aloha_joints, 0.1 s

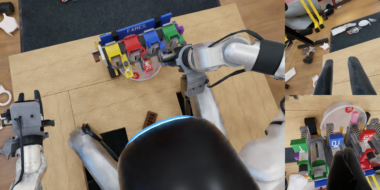R joints -74 -75 59 -16 -39 -26 49, 300 -124 383, 42 19 -88, 1 98 22, 0. L joints 8 87 5 -21 -57 1 16, 329 244 425, 96 -10 -26, -20 -90 -40, 21. Camera 118 34 942, 21 -9 -97, -38 -92 0
[0.131, 1.519, 0.081, -0.365, -0.990, 0.019, 0.282, 0.24, -1.287, -1.306, 1.022, -0.279, -0.673, -0.462, 0.849, 0.00]

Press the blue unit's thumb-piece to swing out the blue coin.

[0.131, 1.519, 0.081, -0.365, -0.990, 0.019, 0.282, 0.25, -1.282, -1.303, 1.024, -0.276, -0.675, -0.459, 0.850, 0.00]
